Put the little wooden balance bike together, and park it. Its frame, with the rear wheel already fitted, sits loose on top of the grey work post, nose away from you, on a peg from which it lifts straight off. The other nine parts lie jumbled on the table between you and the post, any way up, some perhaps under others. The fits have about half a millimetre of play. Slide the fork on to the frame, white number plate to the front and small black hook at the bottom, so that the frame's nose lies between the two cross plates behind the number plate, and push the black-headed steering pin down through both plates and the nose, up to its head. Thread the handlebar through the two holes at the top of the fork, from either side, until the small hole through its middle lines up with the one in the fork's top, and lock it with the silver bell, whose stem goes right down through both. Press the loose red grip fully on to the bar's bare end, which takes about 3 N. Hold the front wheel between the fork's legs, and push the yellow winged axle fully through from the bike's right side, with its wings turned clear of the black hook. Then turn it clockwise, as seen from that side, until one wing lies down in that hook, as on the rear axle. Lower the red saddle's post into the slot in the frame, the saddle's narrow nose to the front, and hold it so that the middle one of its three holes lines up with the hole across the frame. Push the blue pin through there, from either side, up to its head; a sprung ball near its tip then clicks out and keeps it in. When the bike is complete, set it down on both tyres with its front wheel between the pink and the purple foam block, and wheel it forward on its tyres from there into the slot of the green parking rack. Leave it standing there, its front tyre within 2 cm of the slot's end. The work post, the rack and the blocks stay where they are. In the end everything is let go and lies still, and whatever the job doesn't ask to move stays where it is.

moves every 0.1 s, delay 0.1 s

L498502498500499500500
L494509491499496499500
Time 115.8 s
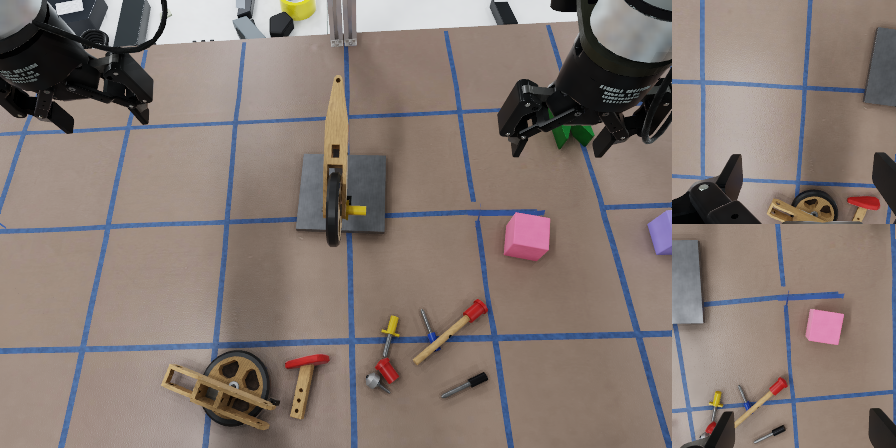C566 R555616322502600500600498495088 L426608331501599510600498509088

L487519481498491497500
L480530467497485495500
L474543454495479493500
L471556440494473491500
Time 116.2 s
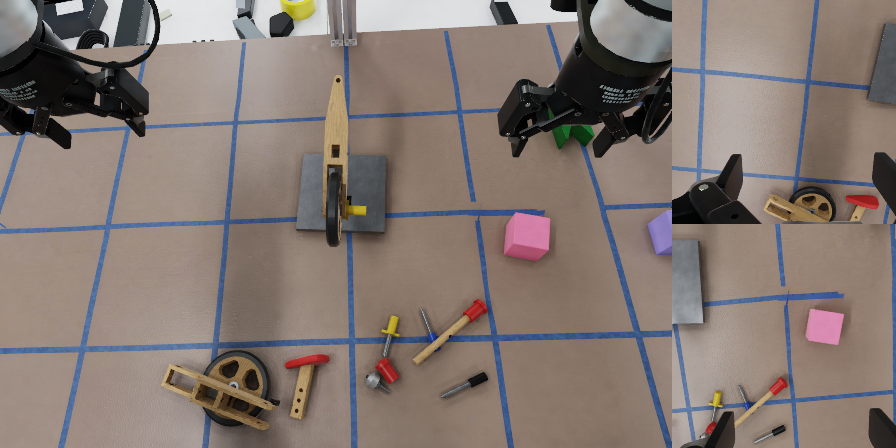C566 R555616322502600500600498495088 L422614326503600508598496517088

L471568428493468490500
L474578418492464488500
L480587411491461487500
L487593407491459487500
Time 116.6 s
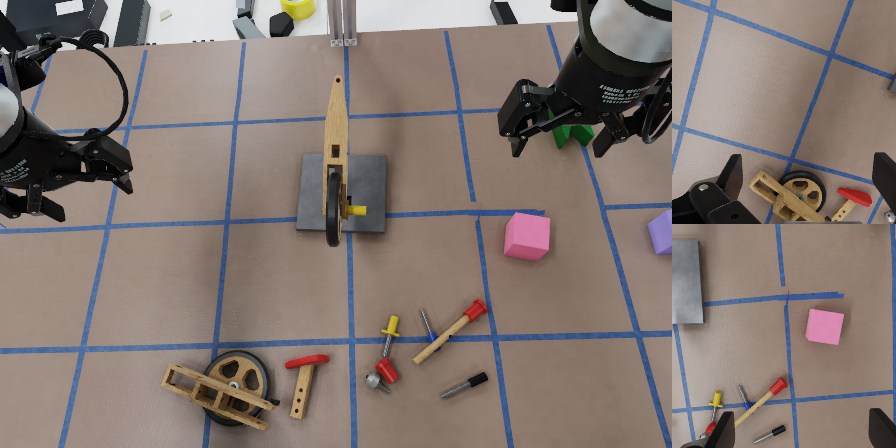C566 R555616322502600500600498495088 L415630308510599504590490543088

L494573428493468490500
L500575429493468490500
L507577430493467489500
L513583428493465488500
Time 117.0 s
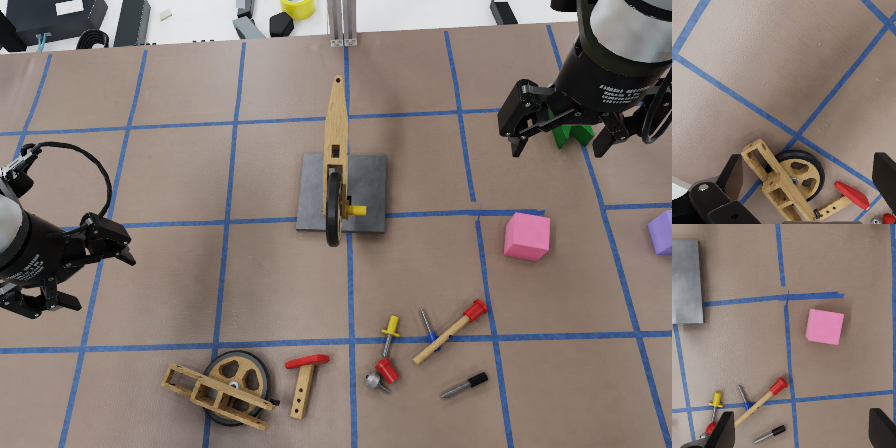C566 R555616322502600500600498495088 L414649289518598501572486568088

L519586429493464488500
L522583435493466488500
L524574445494470490500
L522562456495475491500
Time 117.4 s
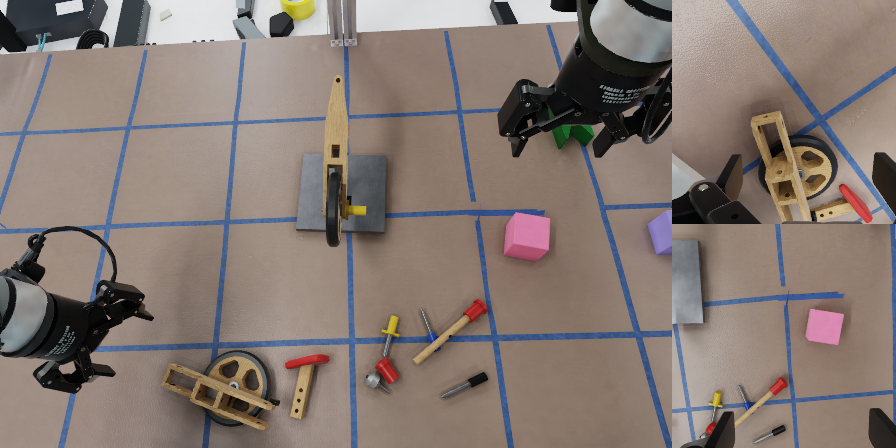C566 R555616322502600500600498495088 L418670272528596502548484586088

L517546469497482494500
L512529481498488496500
L507517489499493498500
L504508495499496499500
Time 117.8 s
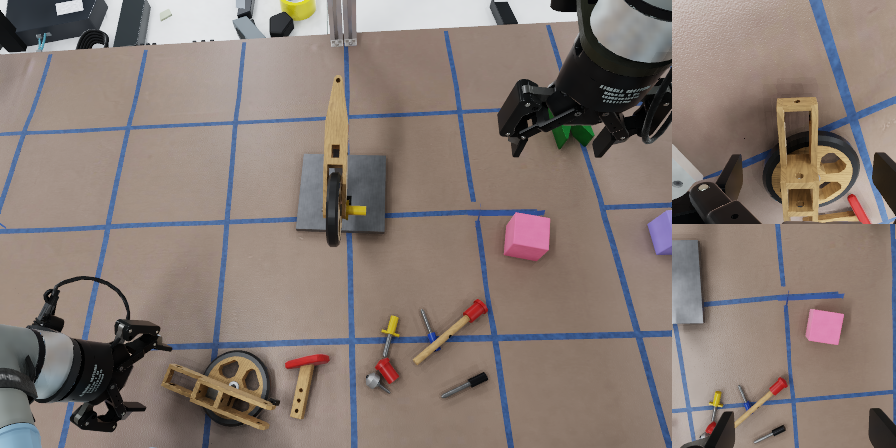C566 R555616322502600500600498495088 L422680265532595504534485593088

L502504498
hold
hold
hold
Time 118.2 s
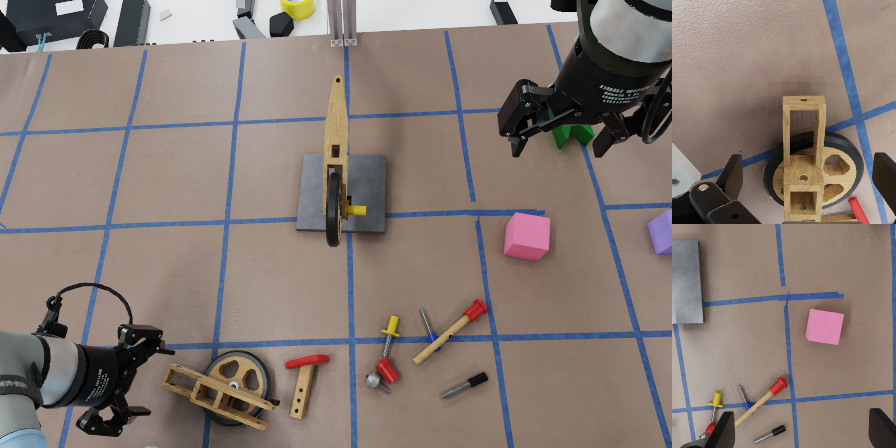C566 R555616322502600500600498495088 L423681265532595504532485593088

hold
L502505500500500500464
L504511501501500500464
L506516501501500500464
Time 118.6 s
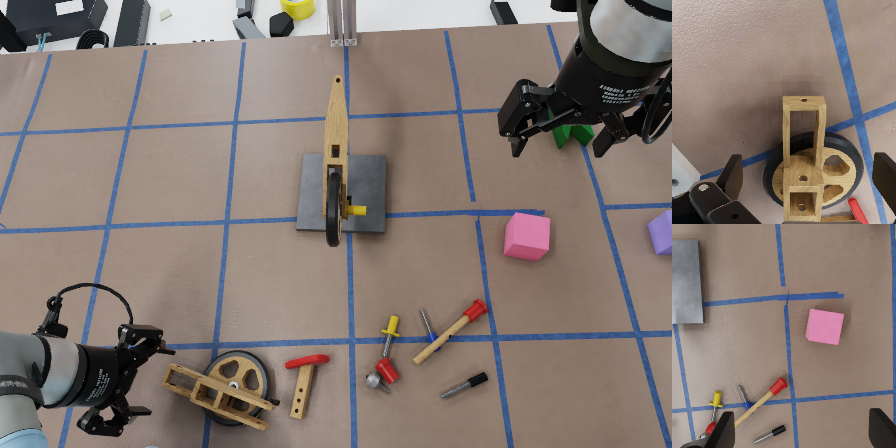C566 R555616322502600500600498495088 L423682265532595504532485594088

L506515501
L506517501500501500480
L507518501500501500495
L507520501
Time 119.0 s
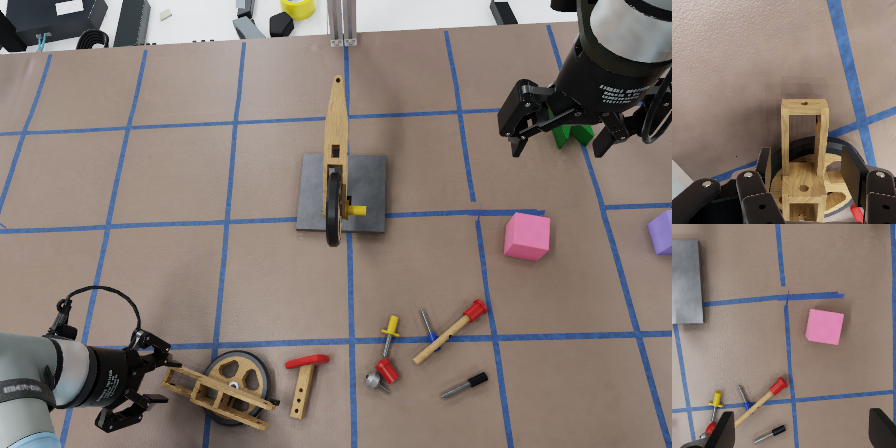C566 R555616322502600500600498495088 L424686265532595504532485593052

L506516501
L506517501
L507518501
L506517501
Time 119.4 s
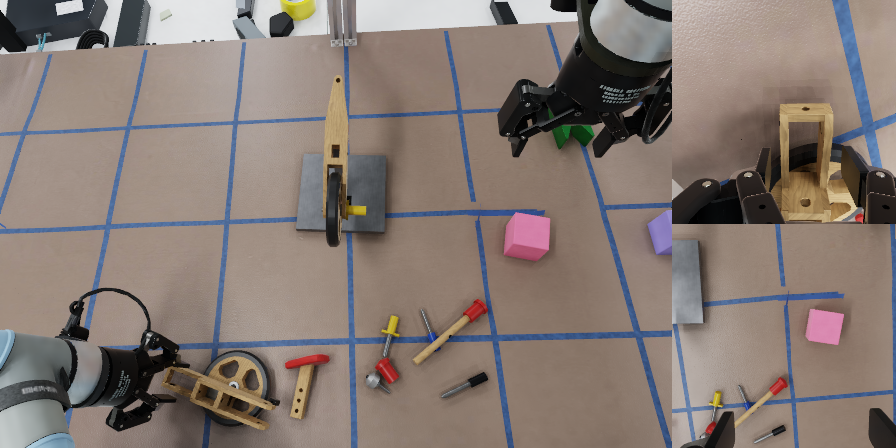C566 R555616322502600500600498495088 L426690265532595504533485593052

L506516501
L504512500
L503510500
L502507500
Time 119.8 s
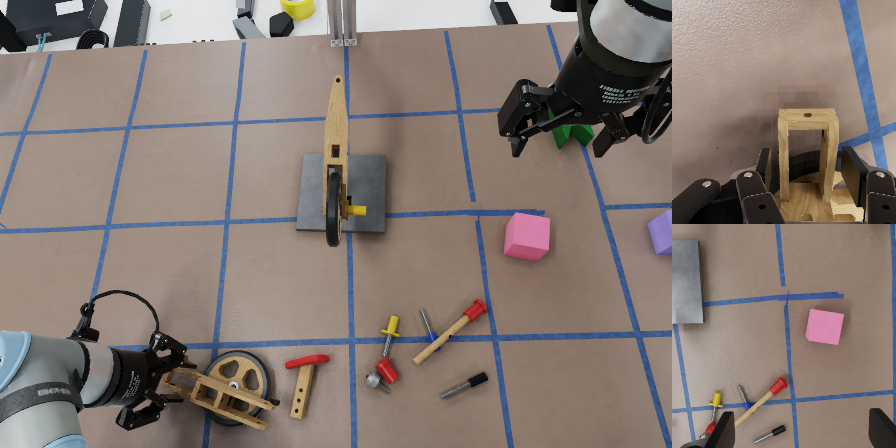C566 R555616322502600500600498495088 L427694265532595504533485593052

L502505500
L501503500
L501502500
L500501500500500500460
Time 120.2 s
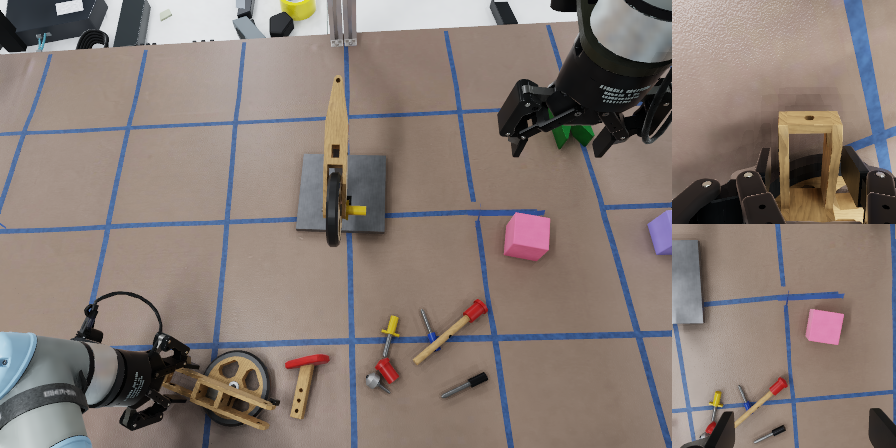C566 R555616322502600500600498495088 L428695265532595504533485593052

L500501500500500500460
L500500500500500500460
hold
L500500500500500500463
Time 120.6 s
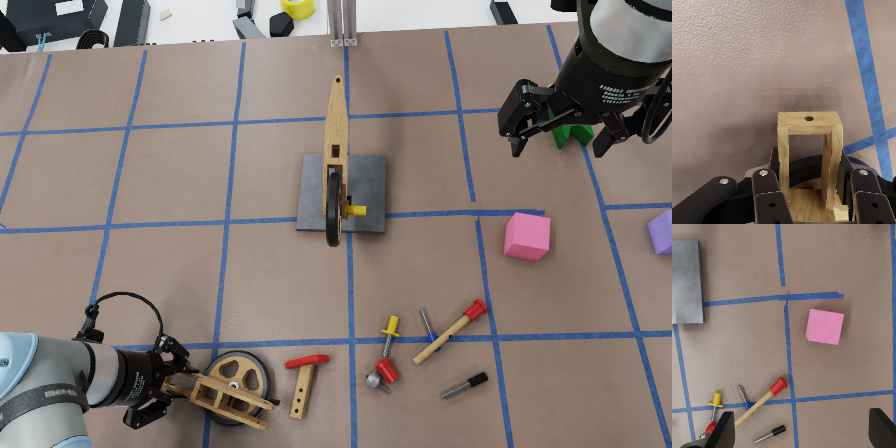C566 R555616322502600500600498495088 L428695265532595504533485593037

L500500500500500500463
L500500500500500500463
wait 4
L500493500
L500486500
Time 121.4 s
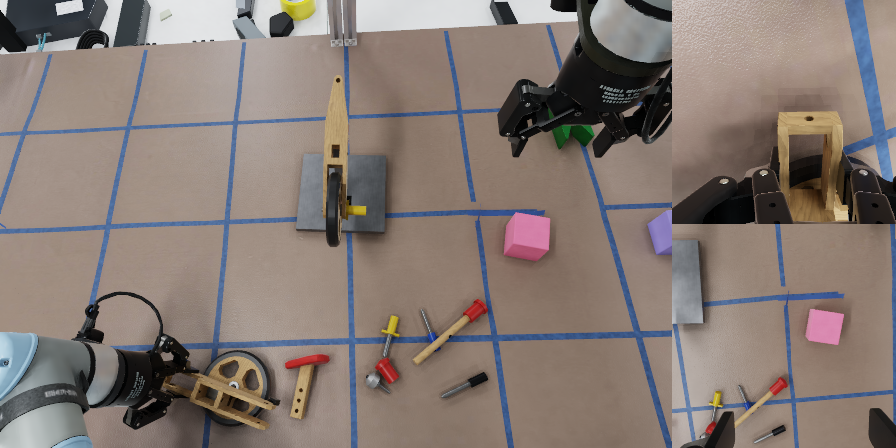C566 R555616322502600500600498495088 L428695265532594504533485593037

L500463500
L499442501
L499447501
L499459501
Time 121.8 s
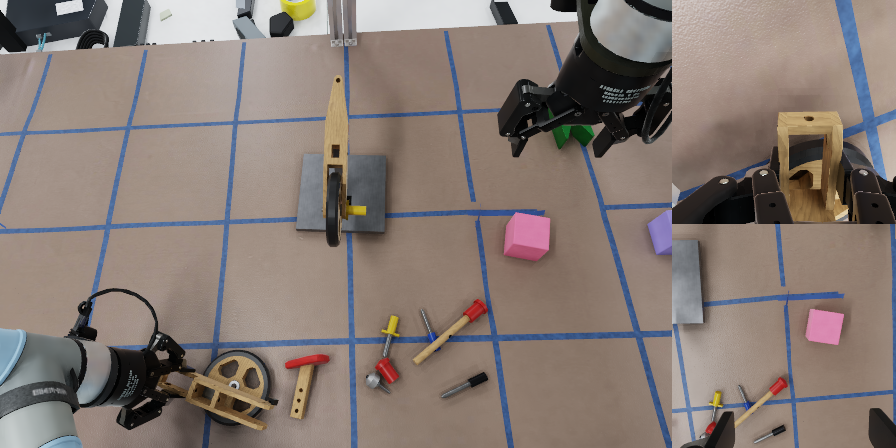C566 R555616322502600500600498495088 L428686265533594504533485593037

L500475500
L499487500
L499493501
L499496501
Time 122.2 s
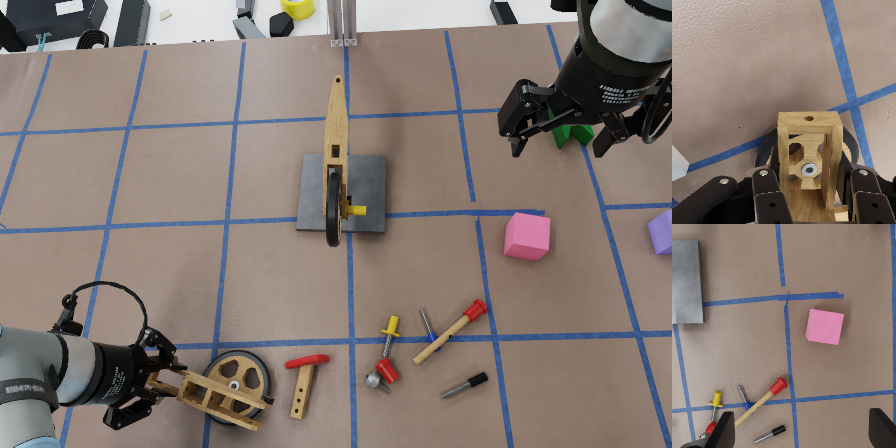C566 R555616322502600500600498495088 L428681265533594504533485593037

L499498501
hold
hold
hold
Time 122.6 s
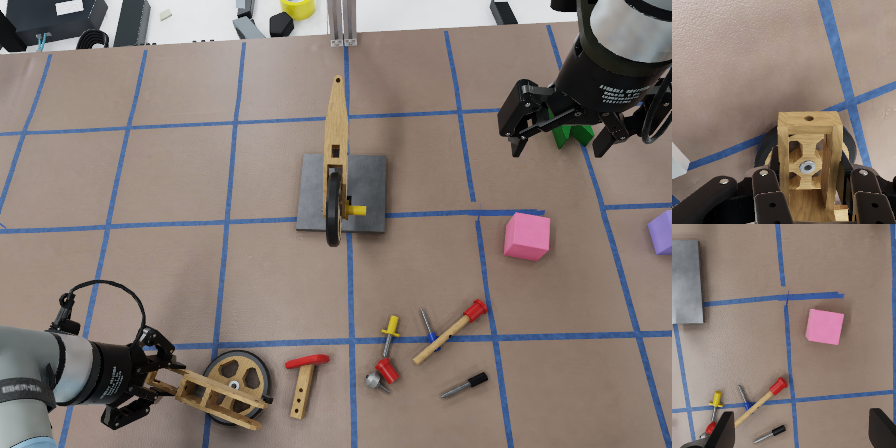C566 R555616322502600500600498495088 L428680265532595504533485593037

hold
L503495510504503499490
L513480535513513497490
L532457571526527493490
L559432607541543489490
L554440594536538490490
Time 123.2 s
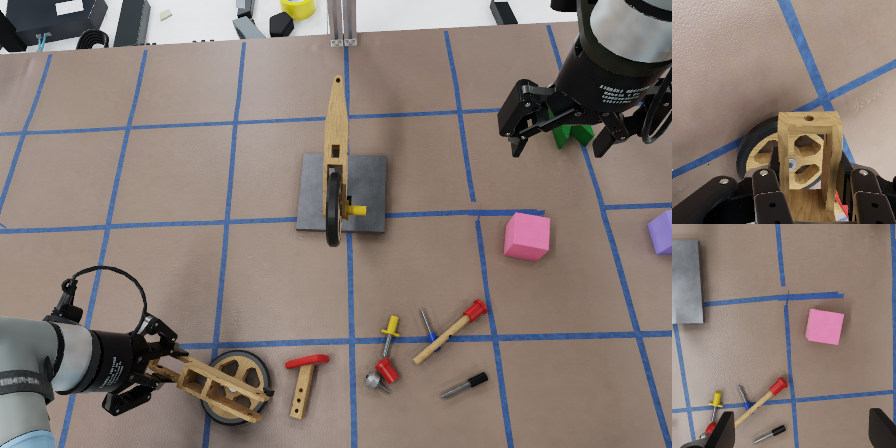C566 R555616322502600500600498495088 L431674276537592512544471585037

L579424608544548487490
L564442578533536490490
L588429586541544487490
L570446562531534490490
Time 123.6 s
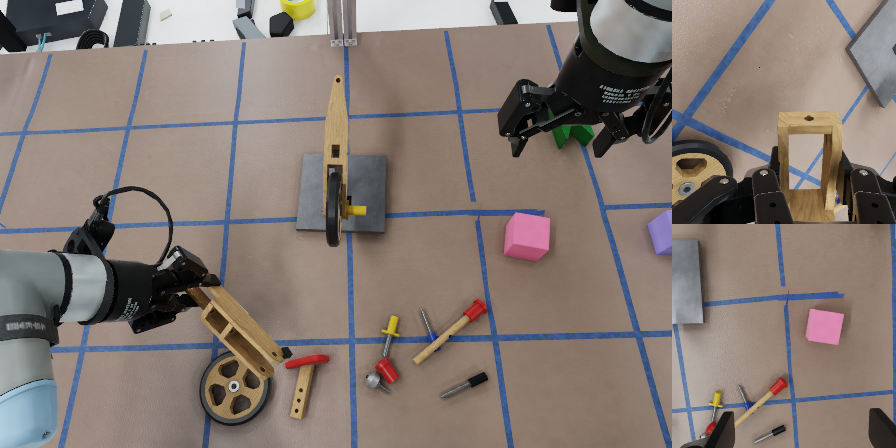C566 R555616322502600500600498495088 L447657300552582526565443551037

L590437564537540487490
L596437555537540487490
L589444544533536488490
L567459530525526491490
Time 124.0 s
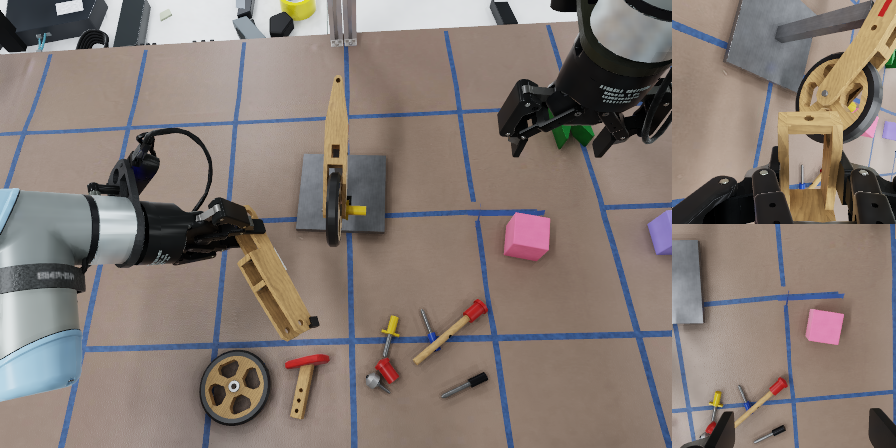C566 R555616322502600500600498495088 L468643315568567529568427509037

L543475516515517494490
L524487508508509496490
L512494503504505498490
L506497501502502499490
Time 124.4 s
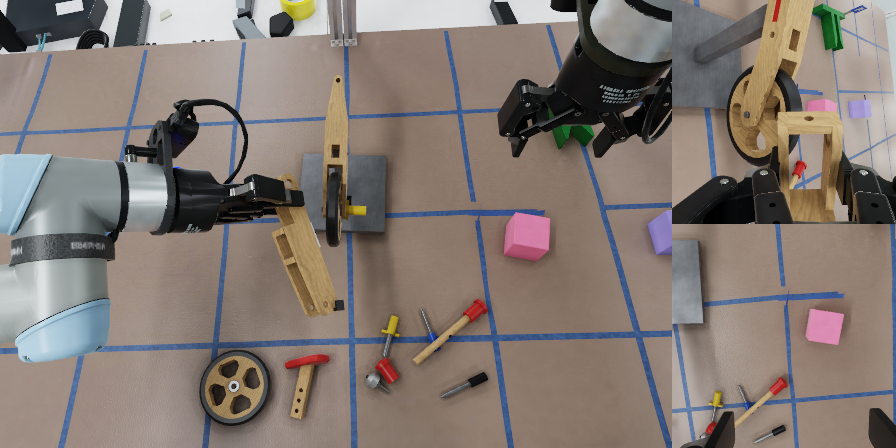C566 R555616322502600500600498495088 L478637319575560527564424490037

L504499500
L502499500
hold
hold
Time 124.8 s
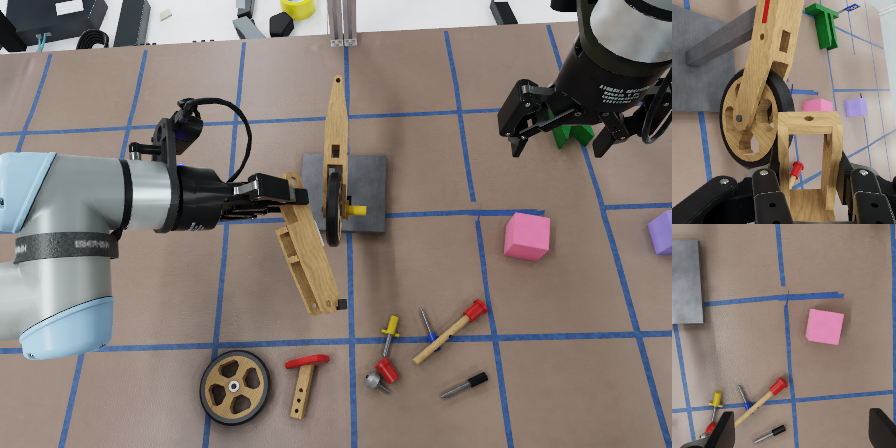C566 R555616322502600500600498495088 L479636320576559527564424488037

hold
R490503499499497502500
R465512495498490508500
R429524488496480516500
R390535477494469525500
R404530479495473522500
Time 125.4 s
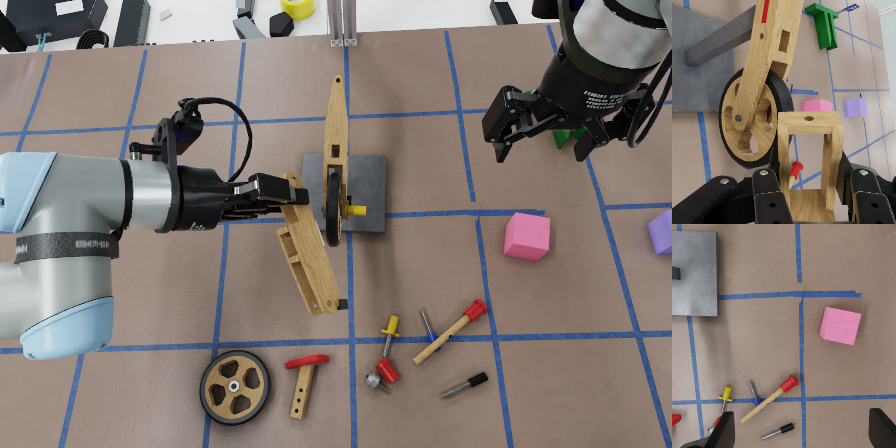C566 R545619321494600497600506505088 L479636320576559527564424489037

R383532467494467527500
R373531455494464530500
R397524461495471525500
R393522453495469527500
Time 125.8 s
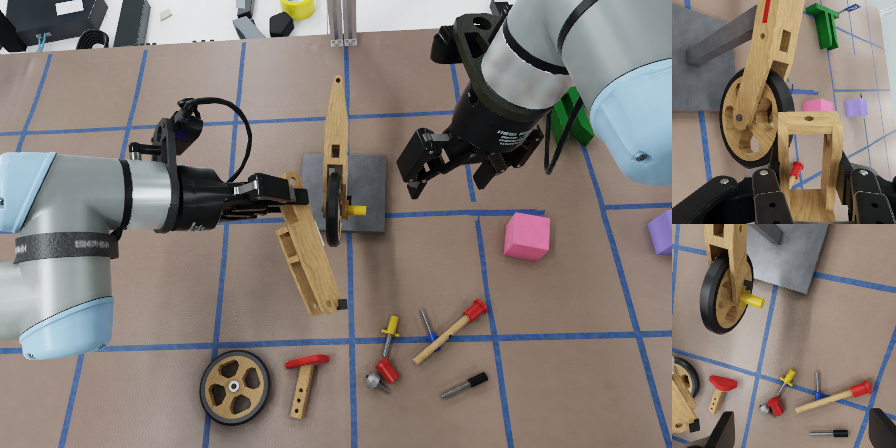C566 R517627313473596488590529531088 L479636320576560527564424489037

R402517451495472525500
R418513457496477522500
R442509467497483516500
R465505479498490510500
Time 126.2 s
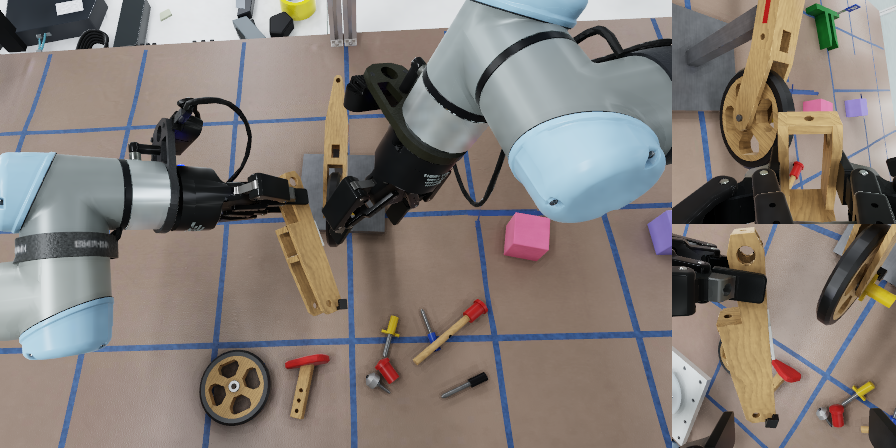C566 R495631302459588477574547548088 L479636320576560527564424489037

R481503489499495505500
R491502494500497502500
R495501497
R498501499
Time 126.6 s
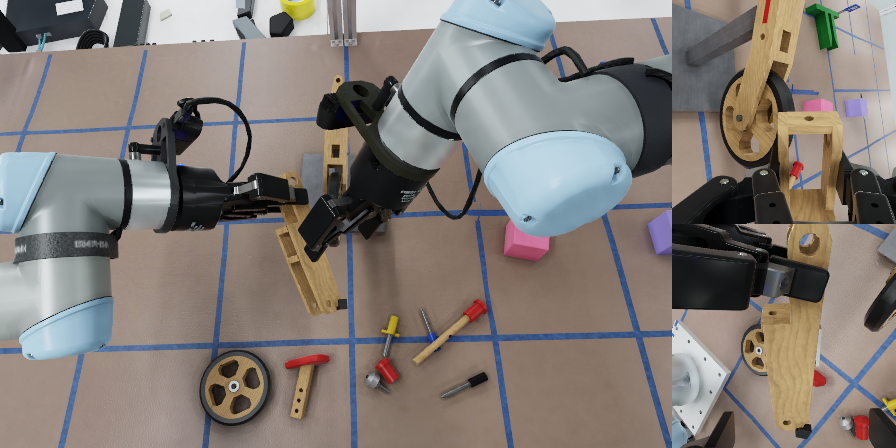C566 R491632299456586474570550551088 L479636320576560527564424489037

hold
hold
hold
hold
R498504498500500500469
